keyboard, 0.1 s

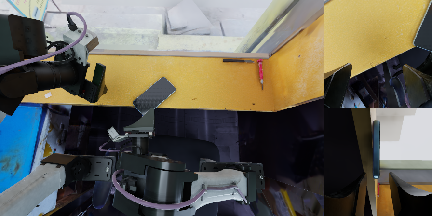R -50 550 108, -1 4 100, 0 -100 4, 37. L -216 429 179, 29 83 48, 86 0 -52, 86. Camera 557, -2 97 22, 100 2 0

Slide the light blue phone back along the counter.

R> d4 f1 s4 q1 L> d14 f3 s1 e1
